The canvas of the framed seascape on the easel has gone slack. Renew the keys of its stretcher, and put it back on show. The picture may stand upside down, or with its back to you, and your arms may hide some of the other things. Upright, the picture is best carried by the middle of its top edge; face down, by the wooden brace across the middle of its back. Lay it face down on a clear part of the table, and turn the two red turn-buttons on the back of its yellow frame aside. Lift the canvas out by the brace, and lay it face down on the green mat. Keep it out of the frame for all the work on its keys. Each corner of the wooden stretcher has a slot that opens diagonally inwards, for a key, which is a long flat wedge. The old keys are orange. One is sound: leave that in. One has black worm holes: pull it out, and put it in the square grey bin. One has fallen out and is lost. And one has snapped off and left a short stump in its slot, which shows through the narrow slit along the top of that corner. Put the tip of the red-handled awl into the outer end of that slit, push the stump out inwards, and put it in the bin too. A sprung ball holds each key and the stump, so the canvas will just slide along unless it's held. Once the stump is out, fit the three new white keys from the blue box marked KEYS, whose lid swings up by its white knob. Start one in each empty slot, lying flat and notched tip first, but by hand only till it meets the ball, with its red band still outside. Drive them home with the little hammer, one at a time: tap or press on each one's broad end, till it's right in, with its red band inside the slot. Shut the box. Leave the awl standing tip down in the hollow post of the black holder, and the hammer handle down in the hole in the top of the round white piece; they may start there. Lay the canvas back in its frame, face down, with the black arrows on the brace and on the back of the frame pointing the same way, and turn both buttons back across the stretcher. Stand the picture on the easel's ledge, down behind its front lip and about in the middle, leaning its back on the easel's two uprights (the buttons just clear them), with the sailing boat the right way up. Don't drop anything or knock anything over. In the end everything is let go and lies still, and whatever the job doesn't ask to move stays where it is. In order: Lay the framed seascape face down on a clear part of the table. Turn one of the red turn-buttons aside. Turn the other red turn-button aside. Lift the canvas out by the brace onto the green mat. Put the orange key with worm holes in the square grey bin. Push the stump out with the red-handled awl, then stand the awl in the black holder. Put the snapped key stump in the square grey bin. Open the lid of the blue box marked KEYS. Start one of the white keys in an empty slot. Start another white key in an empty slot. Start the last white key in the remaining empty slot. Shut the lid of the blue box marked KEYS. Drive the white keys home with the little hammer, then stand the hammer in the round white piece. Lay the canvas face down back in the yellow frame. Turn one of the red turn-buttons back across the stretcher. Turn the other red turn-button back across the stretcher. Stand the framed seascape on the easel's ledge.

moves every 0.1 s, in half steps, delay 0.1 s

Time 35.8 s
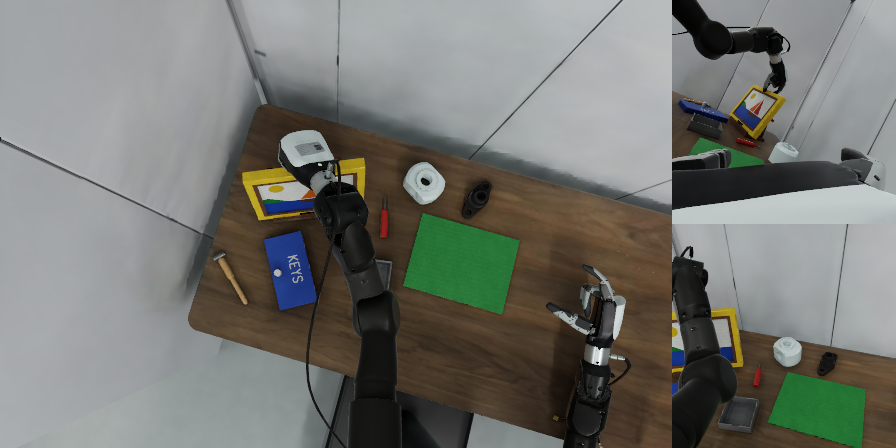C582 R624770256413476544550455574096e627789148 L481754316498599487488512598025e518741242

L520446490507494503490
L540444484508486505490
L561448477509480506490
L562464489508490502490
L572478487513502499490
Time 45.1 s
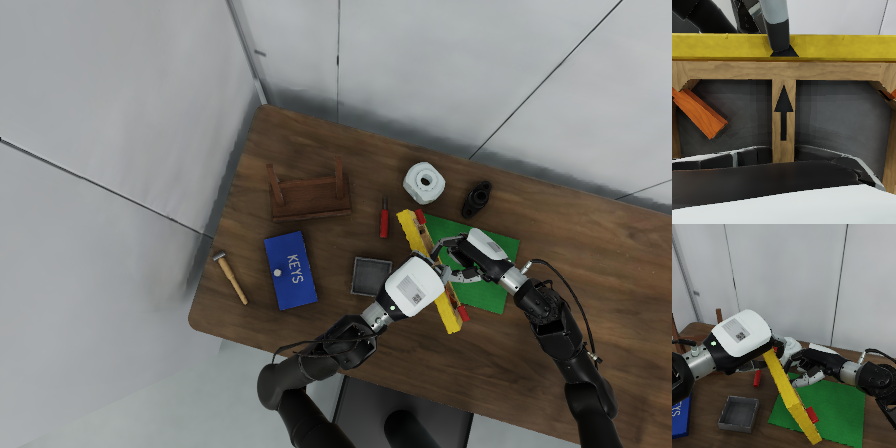C582 R552769267410521462461500592018e628763200 L544747263538591520584458535025e470766205

R503504501
R500506500
R500506500
R503506501
R503504501
R500504500
R503504501
R501504502
R501504502
R502506499
R502506499
R503504501
R501504502
R501504502
R501504502 L500498500500500500514
R501504502
R503504501
L500500500500500500494
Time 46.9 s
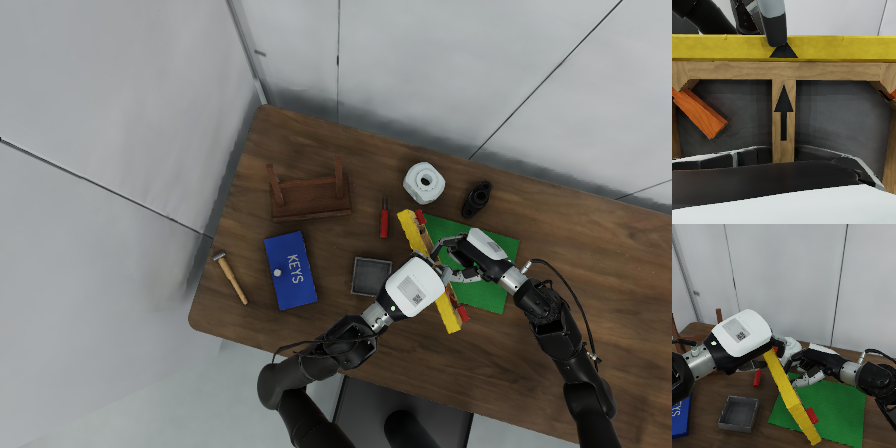C582 R552770267410521462462501592018e628763200 L544747263538590520584457534027e470766205

L498504501498498501493
R500496500 L498504501
R500496500 L498506501
R498496501 L498506501
L497506502
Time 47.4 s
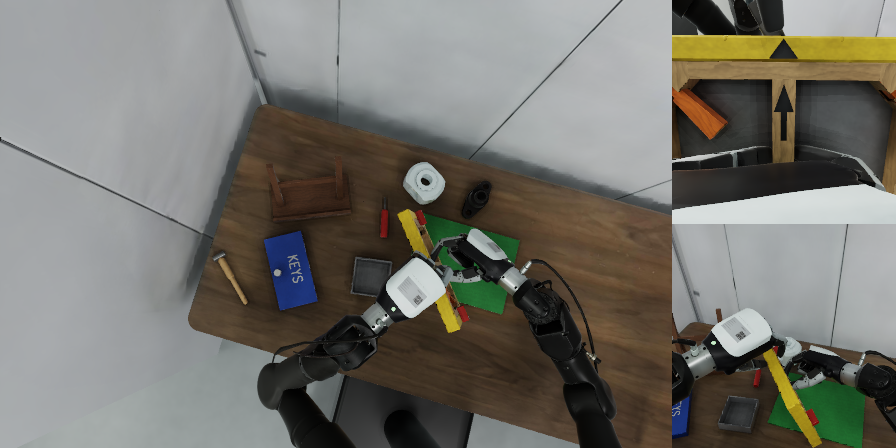C582 R552771267410522463462502593017e628763199 L544746263538590520584457534027e470766205

L494504499498498501527
L495502496498498501527
L495504496498498501515
L494508499497498502505
L489496498
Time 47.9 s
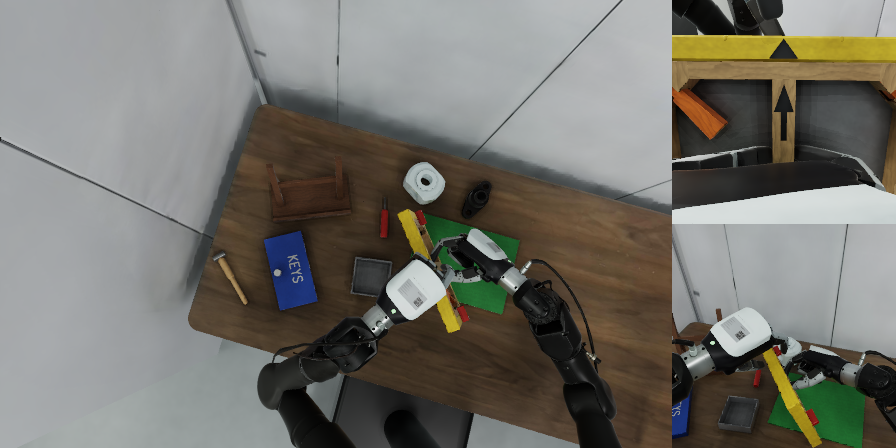C582 R552771267410522463462502592017e628763199 L545745262539590521583456533043e469766206

L485480495
L478462495
L472452494
L475460497
L478470500
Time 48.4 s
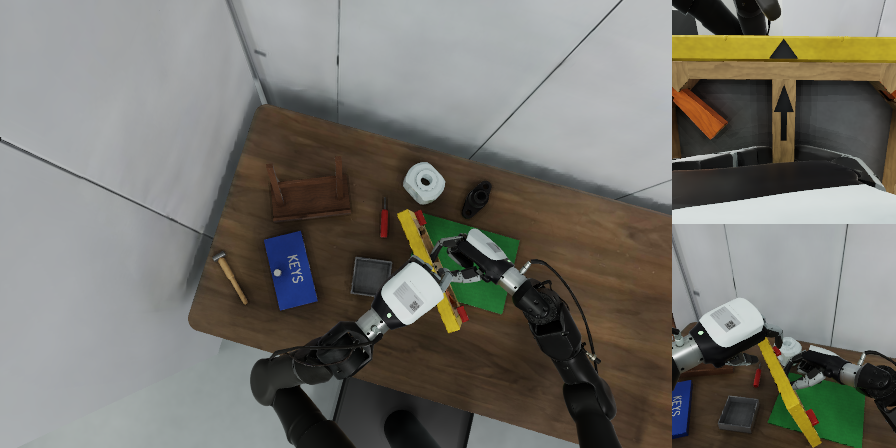C582 R552771267410521463462501592017e628763199 L542738260540590519583456534043e466761209

L487488501
L492498503e485484502
L494506502e488490500
L494508502
L496506500
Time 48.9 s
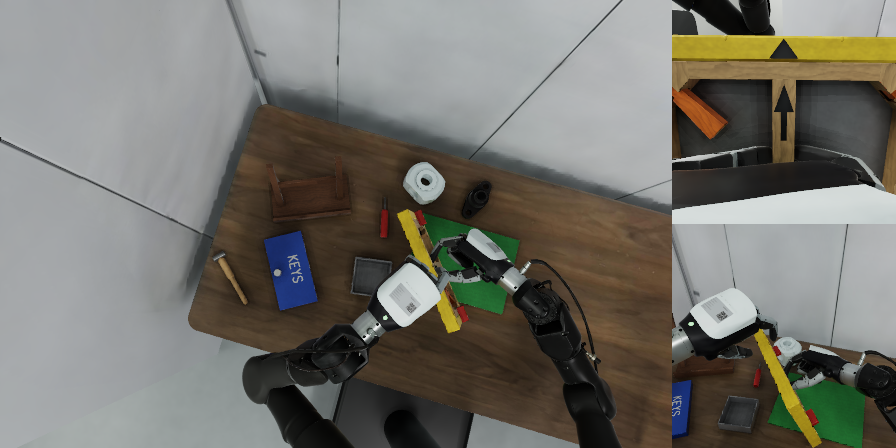C582 R552771267410521463462501592017e628763199 L540734260539590521583456534043e464757210

L497506502
L497508502
L497508502
L497508502
L497508502
L497508502
L498506501
L497504499
L497504499
L497502502
L497504502
hold
R519496485507494496490
R538494471515486490490
R557494459522482486490
R569502456523482483490
R552504467516486488490
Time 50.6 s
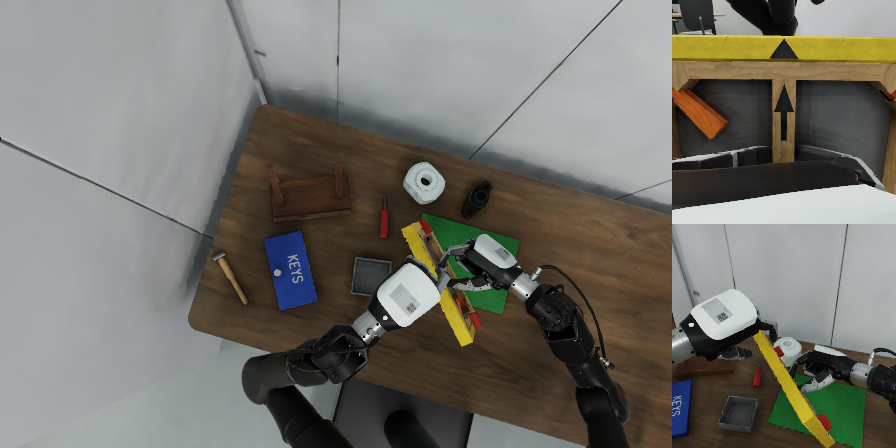C582 R558768261415531457452493588017e635763198 L540734259539590520583456534044e463757210

R552506467516486488490
R558506461519482485490
R547504465514486489490e537500476
R553508471516488488490e538500474
R556506462519484488490
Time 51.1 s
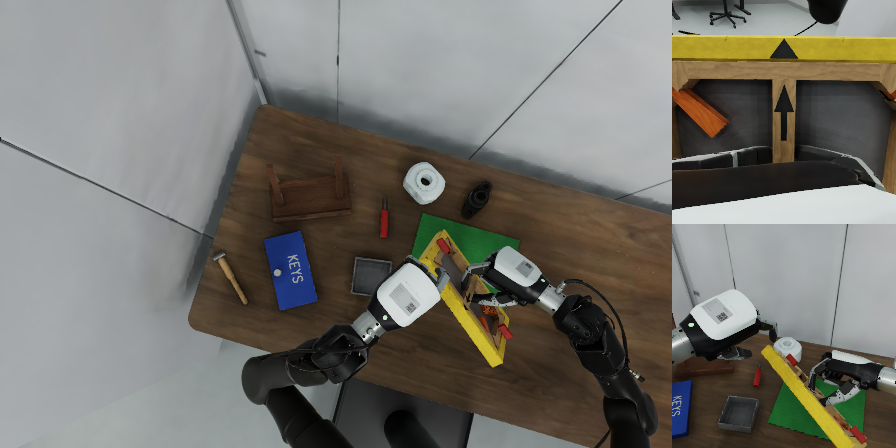C582 R570768253426547452440486579017e648761193 L540735260539590520583457534044e463757210

R548506467515486490490
R554510470514488489490
R560512464519484485490
R546508468514488489490
R553512468514488489490
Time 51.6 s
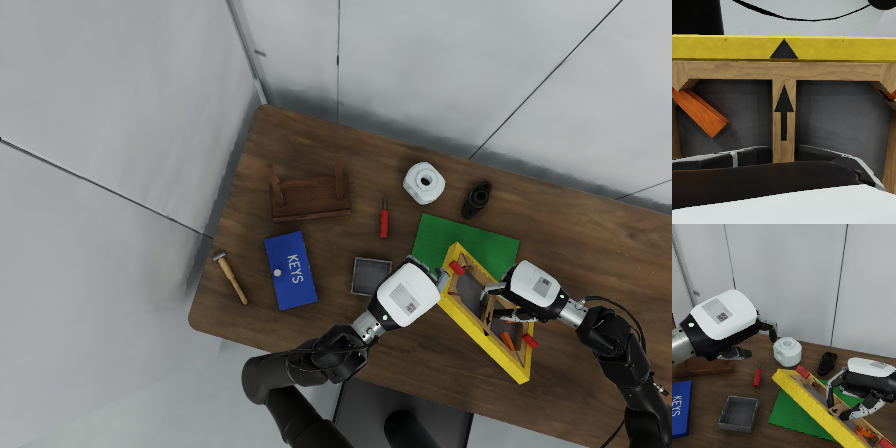C582 R581768244439561450427481566017e657759187 L540735260539590520583457534044e463757210

R559514462519484485490
R549510469514488489490
R553514471514490489490
R557516463520486487490
R546512468515488490490
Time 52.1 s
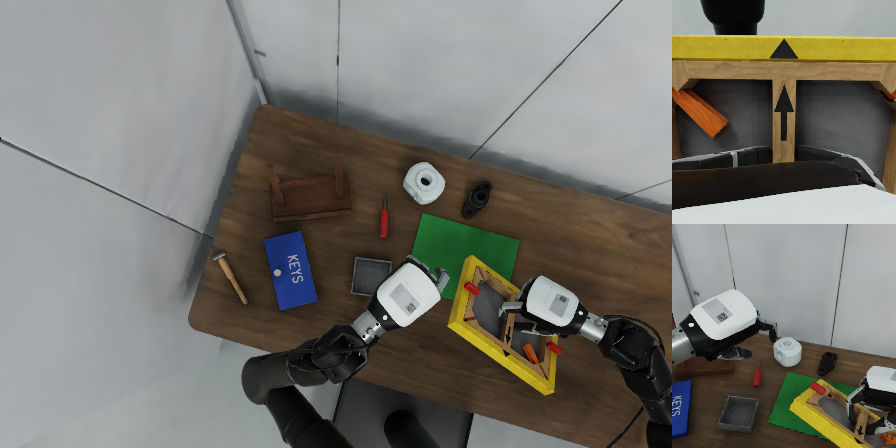C582 R592771236452575454417479552017e667755181 L540735260538590520583457534044e463757210

R552516469514488489490e557454466
R557518463519484488490e600350481
R552516467513488487490
R567522464516486480490
R573526458520482480490e550334501
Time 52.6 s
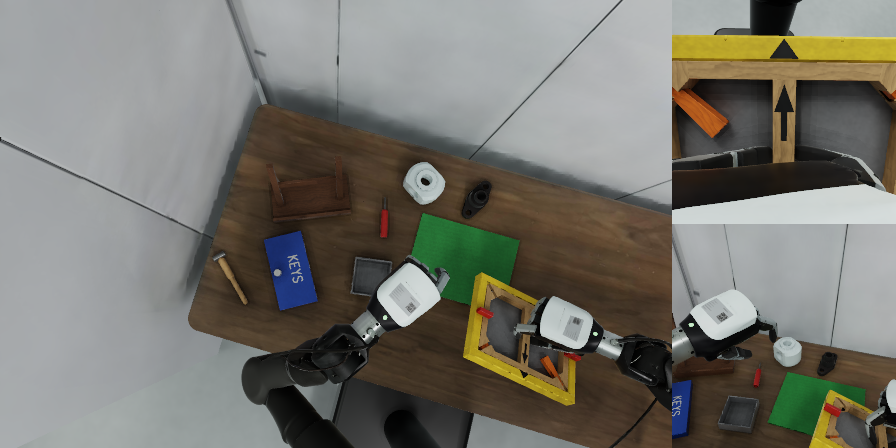C582 R601773229463584460410478539017e680738176 L540735260538590520583457534044e463757210

R563520465515486483490
R566520462517486482490
R566522462520484483490
R551518468514488489490e514452481
R551520468514488489490
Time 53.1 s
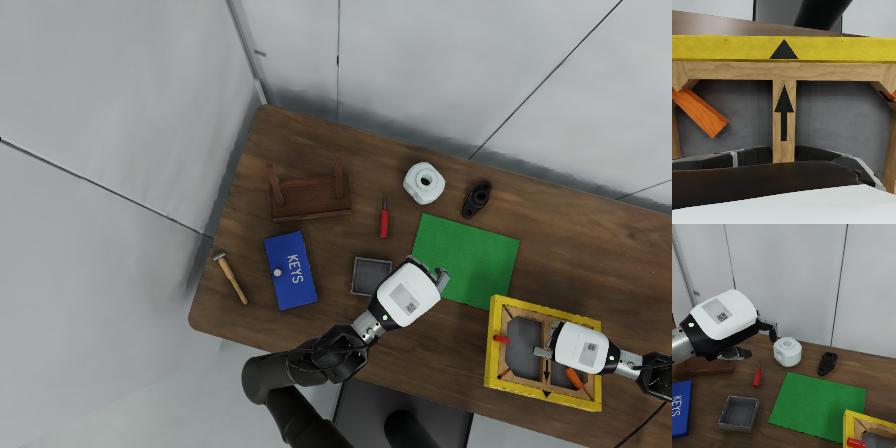C582 R614779220480594471403486521017e688716174 L540735260538590520583457534044e463757210

R556524464519486488490
R550520470515490490490
R549524466513492491490e511478472
R547528463515490490490e508476476
R547526465512490490490
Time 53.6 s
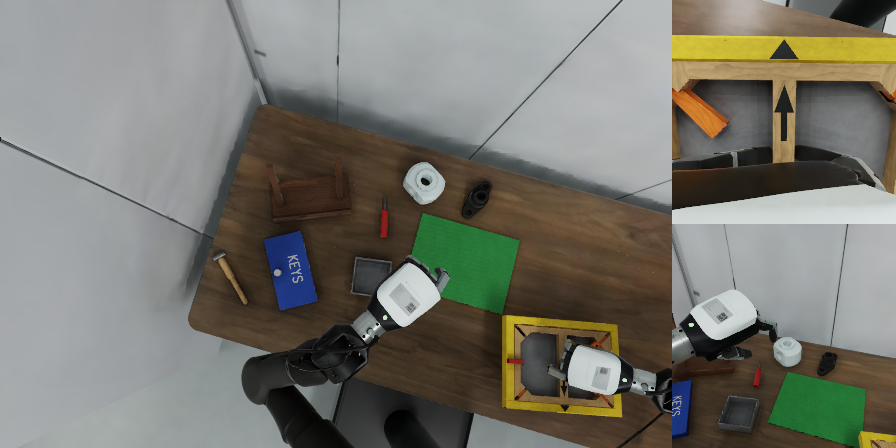C582 R624784212493598484400494506017e690711168 L540735260538590520583457534044e463757210

R537524476510494494490
R527524487508498497490
R524524489505500497490e499492503
R518518491e496484512
R512516497
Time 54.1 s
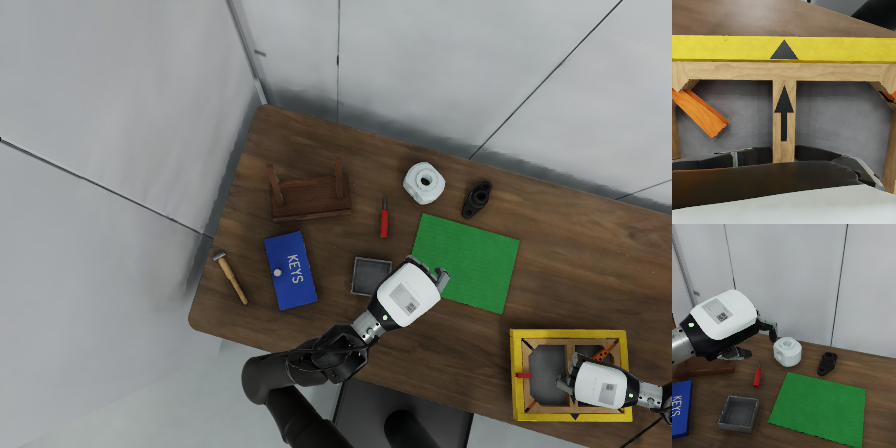C582 R631790206499600491400498500017e691709165 L540735260538590520583457534044e463757210

R507514503
R504518502
R504520500e495500518
R504520500e492498521
R504518500
